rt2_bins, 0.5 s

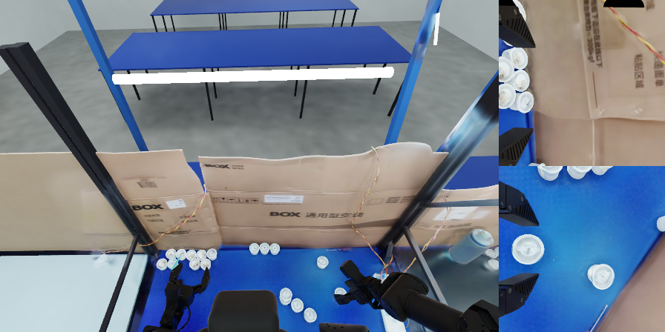R 269 -400 66, 27 22 -94, 64 -77 0, 71. L 374 227 123, 95 -16 -26, -16 -99 -1, 108. Camera -55 -34 1188, 69 1 -72, -1 -100 -3

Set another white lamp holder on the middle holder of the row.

0 128 127 116 128 128 128 84 128 128 128 128 128 128 0
